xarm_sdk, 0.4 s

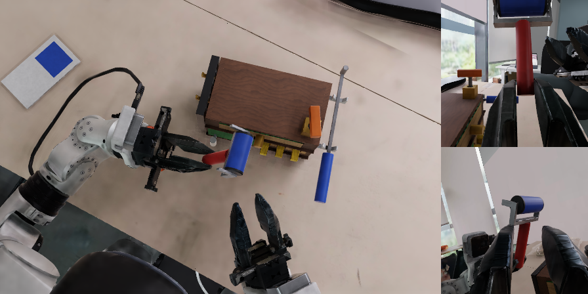R 202 -33 223, 61 63 48, 78 -57 -25, 26. L 234 48 178, 24 -91 33, -97 -23 7, 14. Camera 146 -27 832, 17 10 -98, 50 -87 0
right.set_servo_cartesian([202.2, -33.2, 223.2, -27.3, -57.6, -102.5])
right.set_gripper_position(272)
left.set_servo_cartesian([233.9, 47.8, 178.0, 11.7, -70.1, 92.3])
left.set_gripper_position(142)

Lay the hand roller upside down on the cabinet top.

right.set_servo_cartesian([202.1, -33.3, 223.1, -27.5, -57.6, -102.3])
right.set_gripper_position(281)
left.set_servo_cartesian([228.6, 26.3, 192.5, 2.9, -66.5, 96.2])
left.set_gripper_position(0)
